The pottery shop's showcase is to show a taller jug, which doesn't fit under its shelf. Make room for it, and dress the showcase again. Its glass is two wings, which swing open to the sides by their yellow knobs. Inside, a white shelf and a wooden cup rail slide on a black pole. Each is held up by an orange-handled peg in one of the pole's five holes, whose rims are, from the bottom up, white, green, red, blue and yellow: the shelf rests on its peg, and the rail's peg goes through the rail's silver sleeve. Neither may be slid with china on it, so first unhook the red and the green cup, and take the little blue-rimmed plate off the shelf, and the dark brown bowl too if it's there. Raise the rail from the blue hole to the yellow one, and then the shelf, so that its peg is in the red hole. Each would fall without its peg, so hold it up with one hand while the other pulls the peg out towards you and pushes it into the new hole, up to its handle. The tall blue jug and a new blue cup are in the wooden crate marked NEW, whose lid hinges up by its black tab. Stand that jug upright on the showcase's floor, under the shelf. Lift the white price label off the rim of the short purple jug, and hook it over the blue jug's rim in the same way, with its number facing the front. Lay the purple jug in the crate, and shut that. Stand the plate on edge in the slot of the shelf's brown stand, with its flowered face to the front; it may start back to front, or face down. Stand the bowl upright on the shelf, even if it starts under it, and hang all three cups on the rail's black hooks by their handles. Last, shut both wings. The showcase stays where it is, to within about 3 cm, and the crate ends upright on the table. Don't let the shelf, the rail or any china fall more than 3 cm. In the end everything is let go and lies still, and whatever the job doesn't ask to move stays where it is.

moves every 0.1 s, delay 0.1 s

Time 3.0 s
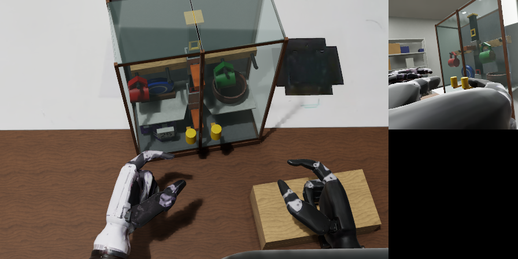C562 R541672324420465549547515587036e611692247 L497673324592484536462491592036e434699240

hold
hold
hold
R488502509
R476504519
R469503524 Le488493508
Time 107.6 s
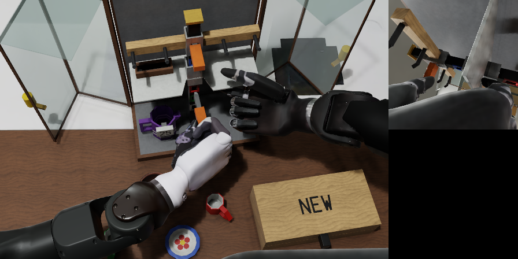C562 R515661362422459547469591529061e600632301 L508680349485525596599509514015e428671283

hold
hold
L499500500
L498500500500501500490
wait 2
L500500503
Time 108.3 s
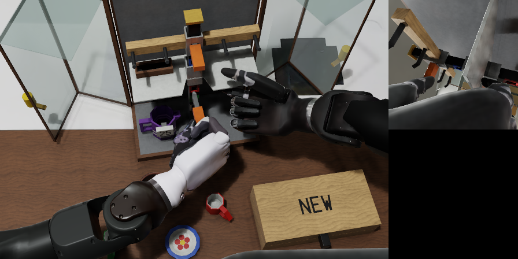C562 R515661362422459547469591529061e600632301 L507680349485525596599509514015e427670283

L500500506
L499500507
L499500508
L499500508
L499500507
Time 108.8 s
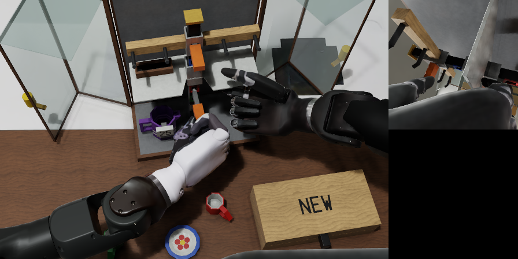C562 R515661362422459547469591529061e600632301 L507680351485525596599509513015e427669284

L499500507
L499500508
L499499508
L498499509
L498499509
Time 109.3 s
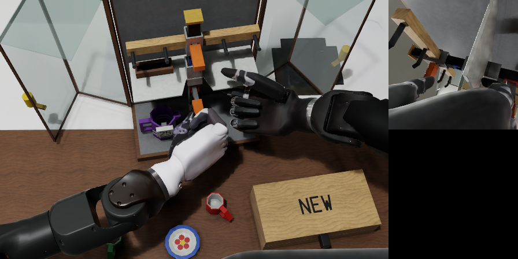C562 R515661362422459547469591529061e600632301 L507680354486525596599510512015e428668285

L498498509
L498498509
L498499509
L498499509
L499499509
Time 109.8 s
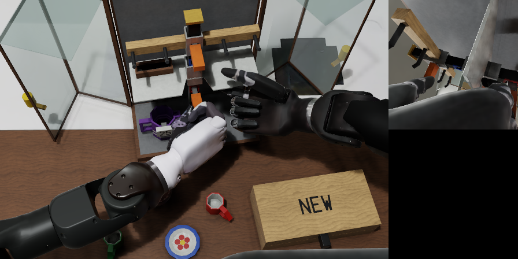C562 R515661362422459547469591529061e600632301 L506680357486525596599510512015e428668286

L498499510
L498499509
L498499507
L499499504
L499499503
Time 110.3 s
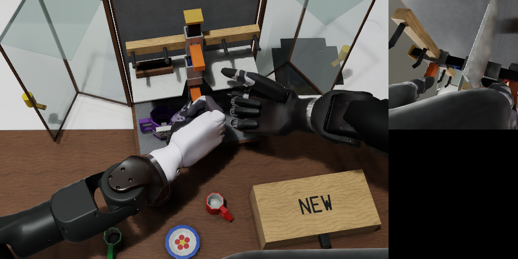C562 R515661362422459547469591529061e600632301 L506680359486525596599510512015e429667287

L499499503
L499500503
L499499503
L500500500
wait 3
L500500500500500500520
L500500500500501500520
L500500500500501500511
hold
hold
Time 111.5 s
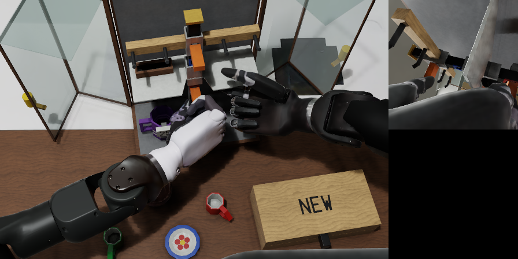C562 R515661362422459547469591529061e600632301 L506680359486525596599509512025e429667287

hold
hold
hold
hold
L501503490
L502505483
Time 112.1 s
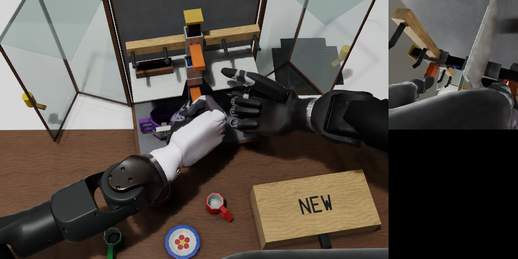C562 R515661362422459547469591529061e600632301 L506680358486525596599509512025e429668286

L502504484
R499504500 L500505486
R500507500 L499505487
R499509500 L500506486
R500509500 L500505488
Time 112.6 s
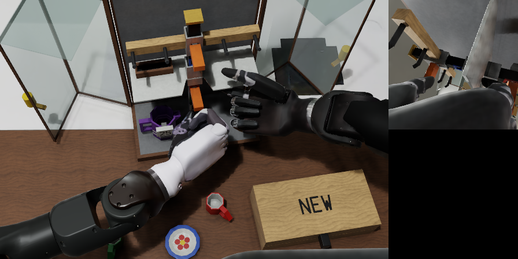C562 R515661362422458547469590529061e600632301 L507681352487525596599508512025e428670284

R500508500 L500503492
R500510499 L499502496
R500512499 L499502498
R499513499 L499502498
R499513499 L499501498
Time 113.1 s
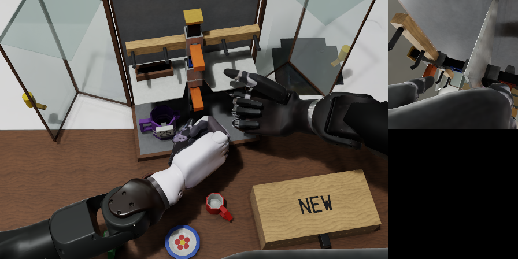C562 R516663363423458547469590530061e600634301 L507682350487525596599508512025e427671283

R499509499
R499507498
R499505498
R499505498
R499505499
R499505499
R499505498
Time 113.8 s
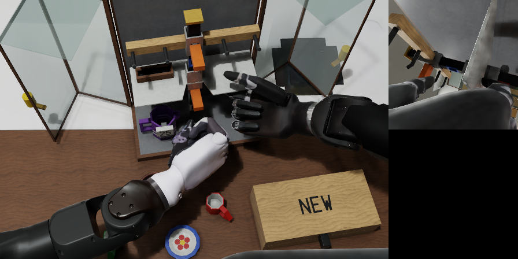C562 R516665363423458547469590530061e600635301 L507682350487525596599508512025e427671283

R499504499
R499502499
hold
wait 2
R503501490 L496506487494503501500
R506502480 L492513474488506502500
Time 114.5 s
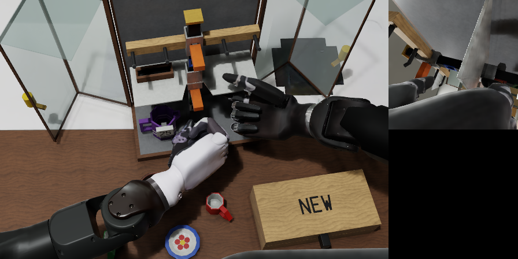C562 R515665362423457547468590530061e601635301 L507683348488528595599509510025e425670282

R505503481 L492510478490505502500
R510504482 L492510478490506502507
R510502478 L493512473486508502507
R507503483 L492512472484508503514
R505503494 L492511475484508503512e484474503
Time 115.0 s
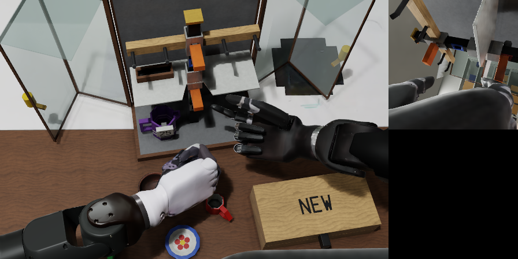C562 R517666351422457546468590529061e607635298 L503690334497550586599514495033e418665279

R503501500 L494509477484508502517e486471507
R502501501 L493508480485507502513
R502501502 L494507482485506502517
R502501501 L495509481484506502513e495475508
Re502505498 L496509482484506502517e497473511
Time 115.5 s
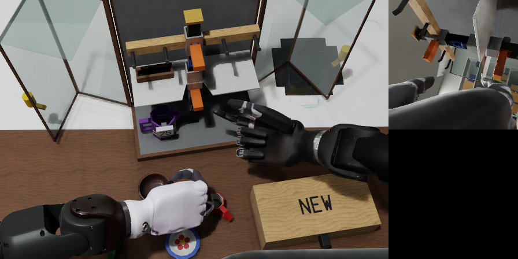C562 R517666351422458546468590529061e608635297 L501697321506575566597512478057e413655281

Re502505498 L495508485484505502513
L495508487484504502516
L496509486483504502512
L498505493490502501507e504481511
L498504495492501501506e505478513
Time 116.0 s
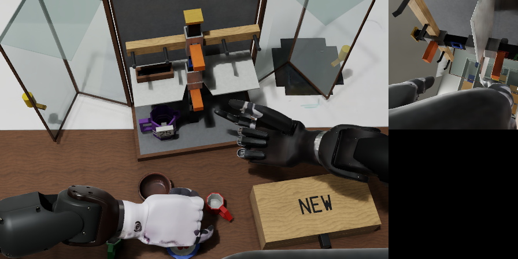C562 R518667351422458547469590529061e608636297 L499702312508590542594507468077e412647284

L498504492490501502505
L498504493490501502500
L500502497495501501500
L501502497496500500500e507485510
L502502495494500500500e509481512
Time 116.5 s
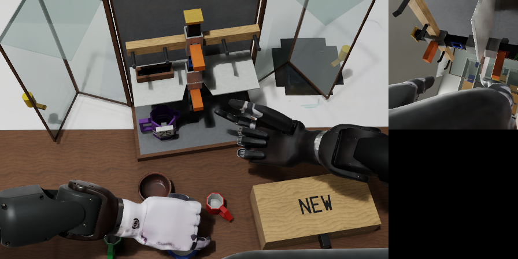C562 R518667351422458547469590529061e608636297 L498704308507596528594503466079e414642287

L501501496495501502500
L502500498495501501500
L502502496494500500500
L502503496494500500500e510487510
L502501498497500500500e509486510
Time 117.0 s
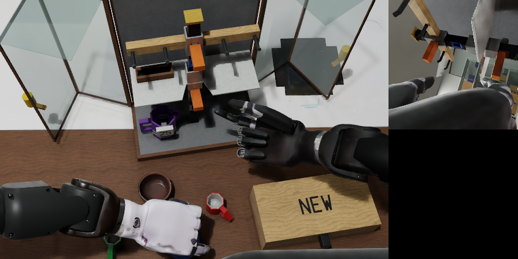C562 R518667351422458547469590529061e608636297 L498706304506598517594501465079e416637290

L502499503
L503497503
L502499501
L502499501
L502499501
L502499501
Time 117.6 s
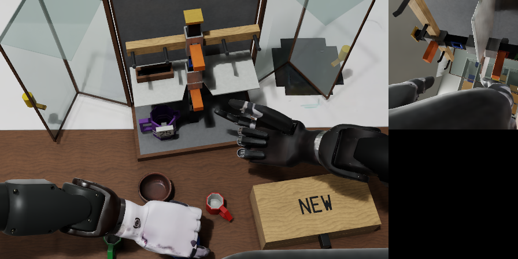C562 R518667351422458547469590529061e608636297 L498706305505598518594502465079e418634292

L502499501
hold
hold
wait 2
L500507501
L501512501
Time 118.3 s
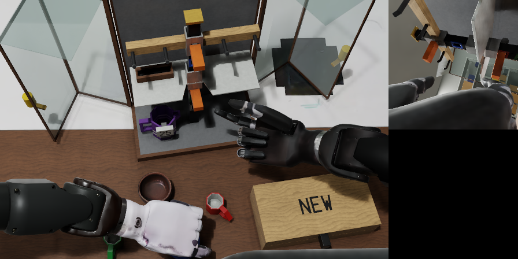C562 R518667351422458547469590529061e608636297 L498706305506598518594501465079e418635293

L500515501
L500510499e508497506
L500509499e509494507
L499507501
L500508502
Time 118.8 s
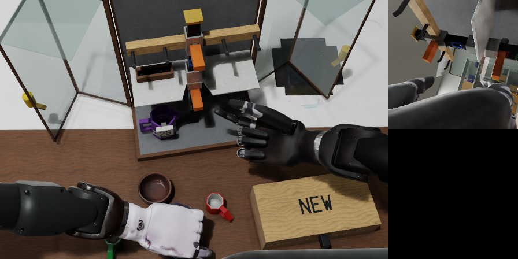C562 R518667351422458547469590529061e608636297 L499711305506598517594501465079e421635294

L500508501
L500509500
L499508499e506499504
L499506499e506497504
L499505499
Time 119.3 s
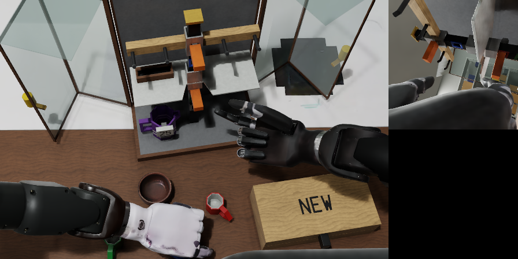C562 R518667351422458547469590529061e608636297 L499712306507598518594500465079e422636295

L499504499500500501462
L499504499500500501462
L497505498499500502484
L498503498499500501489
L498504499500500501489
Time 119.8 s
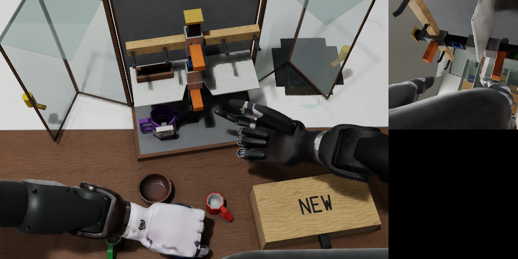C562 R518667351422458547469590529062e609637296 L499712306507598518594500465061e422634296

L498503499500500501489
L498504498
L498504498
L499503499
L499503499
L498503499
L498503499
L499503499
L499503499
R503499494499507501500 L499491499
R507497488499514503500 L499479500
R509498480499516505500 L500477500507499498490
R510500478499516506500 L500479503515498496490
R511502475500515506510e514561470 L499487500517497495490
R511503473501515505510e507593454 L499493499518496495490
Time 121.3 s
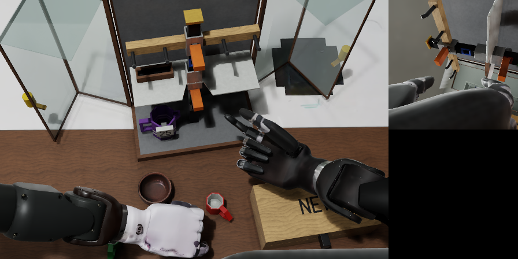C562 R523663344439452563474587541064e614645290 L499706307507594534594504468061e419633293

R523512474498513507514 L499495500516496495490
R527519471497507506511 L499495499513496495490
R525514478499503502507 L498496500511496497490e485522482
R530510488501496499500 L497495503513496497490e483526478
R532507492503487498500e531490469 L497492506516495495490
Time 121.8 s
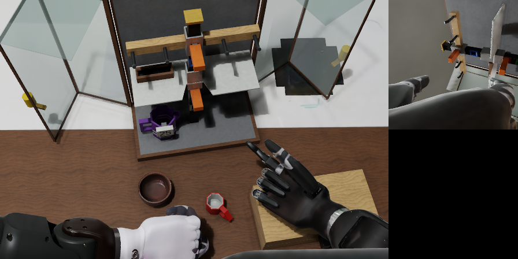C562 R533667333447448566471585544076e622665274 L499704309509580559596508474061e414641287

R526505499502493497500e519497476 L496490509516494495490
R515504504 L496487512517494496490e489524479
R502502500 L496483516518494496490e489526478
R498500499 L495483517517493496490
R498500499 L494480521518493497490
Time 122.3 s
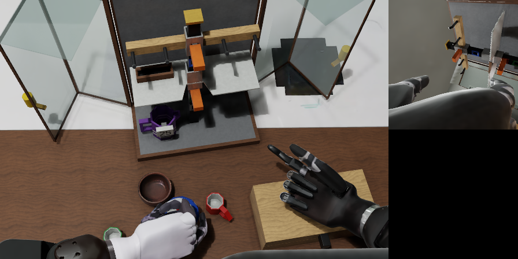C562 R541669334441448563472585544076e628663267 L497697316507556582599508486061e409651279

R498499499e497509496 L495475524518493497490e497518487
Re497510495 L495472527517493498490e498518487
L494474526516493498490
L496479520512495499490
L497478520511496499490
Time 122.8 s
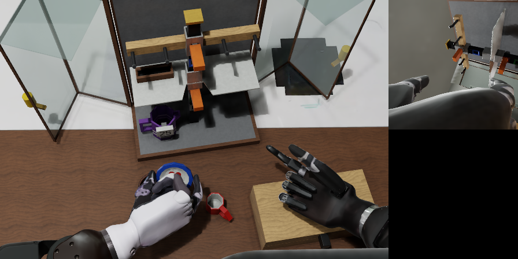C562 R540669333442448562471585544076e628665266 L494686328498531595600508499061e409658275

L497472524514496499490e503511496
L497470525514495499490e504513495
L496472524512495499490
Re498507496 L496472523513495500490
Re498507496 L495470524513495501490
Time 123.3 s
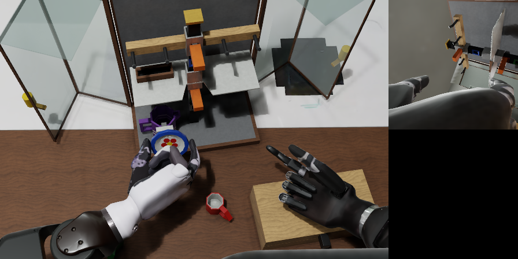C562 R540668333441448562472585544076e627666266 L492674339491510599599508509061e411660275

L497478516508497500490e504506500
L498480513508498500490e504508498
L497483511507498500490
L497485511506498500490
L498485510506498500490
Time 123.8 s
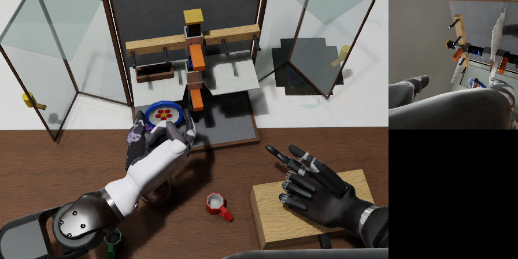C562 R540669333442448562471585544076e627667265 L491666346486498599599507515061e412662276

L499486508505499500490
L499488506504499500490e503506499
L499488506504499500490e503507498
L499491505504499500490
L498492505504499500490
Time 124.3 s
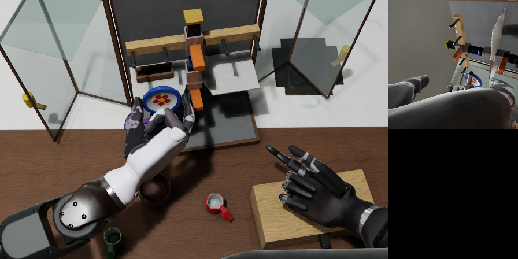C562 R540669333442448562471585544076e627667265 L490661349484491598598507517061e413663277

L498491505503499500490
L499493503
L500494501
L500495501
L500495501
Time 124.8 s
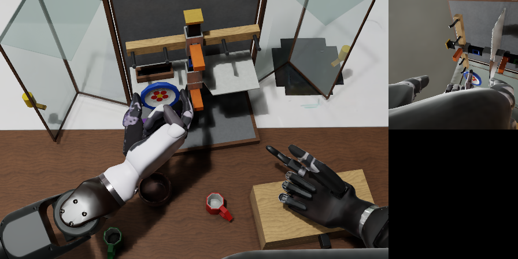C562 R540669333441448562471585544076e627667265 L490660350483490598598507518061e414663277

L500495501
L500495501
L500496500
L500498500
hold
hold
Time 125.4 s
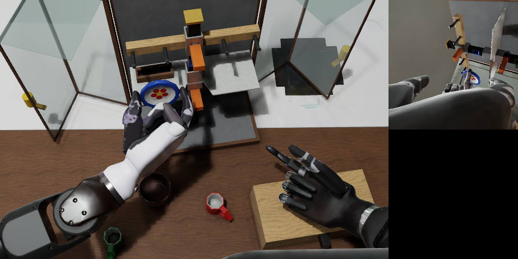C562 R540669333441448562471585544076e627667265 L490659350483489598598507518061e414662277

L497499510502500501490
L494499519504500502490
L493499526503499501490
L495500526
L496500526e511507505
L496500524e511510504
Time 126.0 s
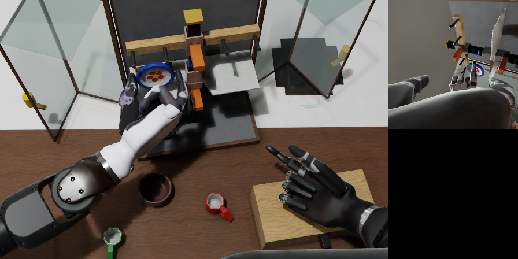C562 R540669333441448562471585544076e627667265 L488659361484484597598508517061e416662280

L496500517
L497506512
L498507511
L498507511
L499504508e508512498
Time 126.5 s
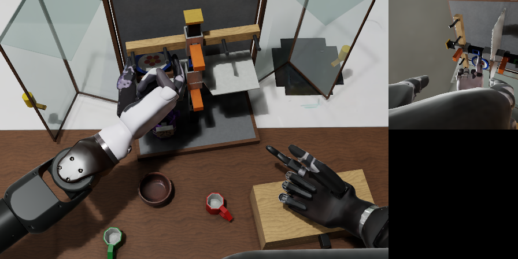C562 R540669333441448562471585544076e627667265 L486661368483485597598508518061e420665281

L500504504e508514496
L500508501
L499513500
L499511500
L499508501
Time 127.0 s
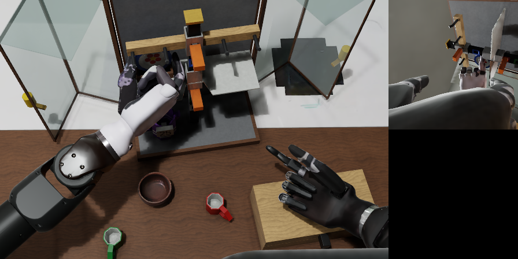C562 R540669333441448562471585544076e627667265 L486662369483484597598507518061e422668281

L500508501e504509496
L500506500e503508496
L499507500
L499506500
L499506500
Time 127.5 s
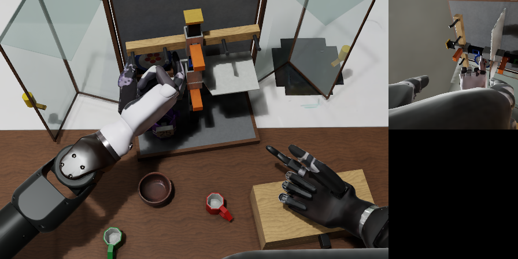C562 R540669333441448562471585544076e627667265 L486662369483484597598506518061e423670280

L499504500
L499504500
L499504500
L499504500
L499503500
L499503500
L499503500
L500503500
L500496500
L499490500
L501492502
L500494504
L500497504
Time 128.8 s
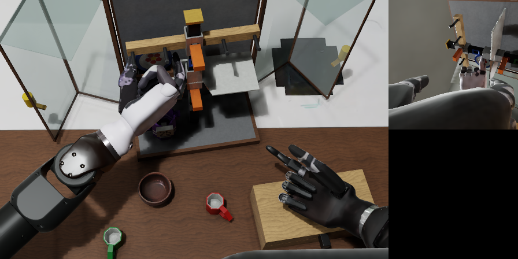C562 R540669333441448562471585544076e627667265 L486662369484485598598508518061e423670280

L500500502
L499503502
L499504502e505508497
L499503502e504507497
L499503502
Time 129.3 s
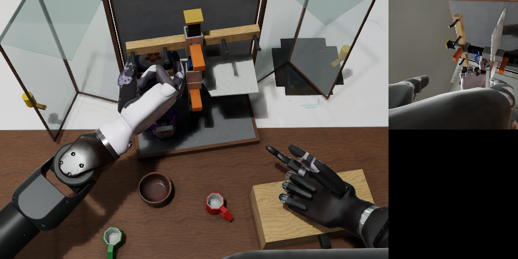C562 R540669333441448562471585544077e627667265 L486662370484483597598506517061e424671280

L499503502
L499503502
L499503502
L499503502
L499503502
L499503502
L499503502
L499503502
L499503502499500501524
L499503502499500501524
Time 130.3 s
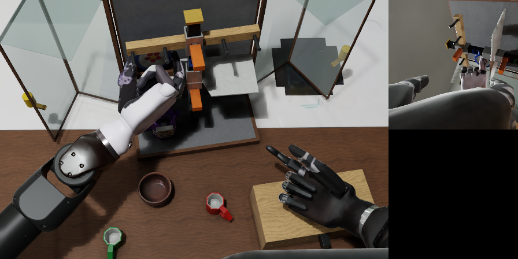C562 R540669333441448562471585544077e627667265 L486662370484484597598506518063e424672280

L499502502499499501512
L501496499
L502496499
L502497499
L502497499
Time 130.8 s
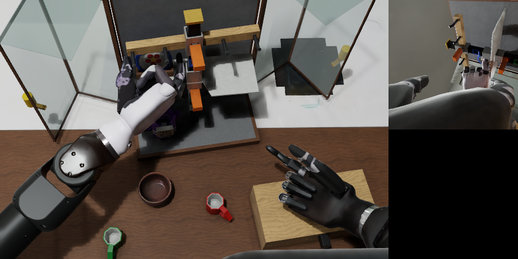C562 R540669333441448562471585544077e627667265 L485664370483485597598508518074e424672280

L502496499
L502497499
L502497499
L502497499
L501497500
L501497500
L500498500
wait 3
R500501500507499496500 L499494493
R499501500515498493500 L497488486
R498503499517498492500 L496485482
